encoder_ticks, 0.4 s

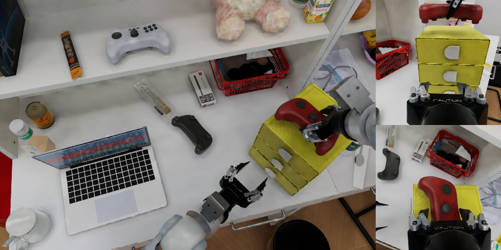R joints 99 50 -147 127 126 -27 18, 449 -294 279, 49 -4 -87, 39 -88 27, 68. L joints 55 -63 22 -116 -25 31 1, 391 -165 141, 48 -79 -38, -85 -52 0, 63. Camera 175 73 922, 45 -10 -89, -21 -98 0
3180,2623,379,3498,3483,1746,2255,68,2674,1333,2301,730,1769,2404,2063,63

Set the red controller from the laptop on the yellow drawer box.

3181,2644,370,3499,3488,1759,2245,27,2644,1316,2331,753,1756,2410,2057,61
